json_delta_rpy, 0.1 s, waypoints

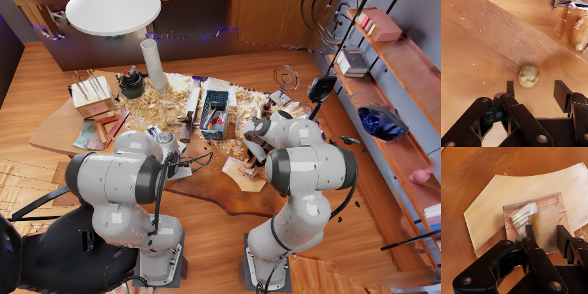R 402 -172 94, -19 29 -94, 81 58 1, 32. L 338 209 59, 0 0 -100, -30 95 0, 54. Camera -171 -5 1188, 52 0 -86, 4 -100 3

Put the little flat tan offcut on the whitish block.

{"right": {"position": {"x": 1.5, "y": 2.5, "z": -10.3}, "rotation": {"roll": -0.3, "pitch": -1.5, "yaw": 0.9}, "grip": 0.00}, "left": {"position": {"x": 0.9, "y": -0.7, "z": -40.9}, "rotation": {"roll": 0.1, "pitch": 0.0, "yaw": 0.2}}}
